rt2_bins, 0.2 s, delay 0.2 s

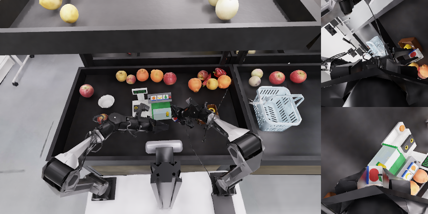R 325 -83 214, 33 39 -86, 56 66 51, 29. L 212 -12 351, 9 -91 -40, 60 37 -71, 51. Camera -160 -4 1084, 54 0 -84, -3 -100 -2

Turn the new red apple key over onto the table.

0 128 131 116 135 153 118 255 128 128 128 128 128 128 102
